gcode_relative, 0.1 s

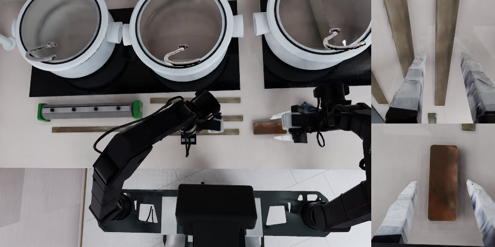R 261 -198 52, -2 71 -70, 100 3 0, 59. L 253 74 33, -1 1 -100, -100 -2 1, 38. Camera 149 -2 851, 15 11 -98, 2 -99 -11

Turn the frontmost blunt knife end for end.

T1 G91 G1 X0.5 Y-0.3 Z0.1 A0.0 B0.0 C0.0 S60.1
T2 G91 G1 X-0.1 Y0.1 Z0.6 A0.0 B0.0 C0.0 S39.2
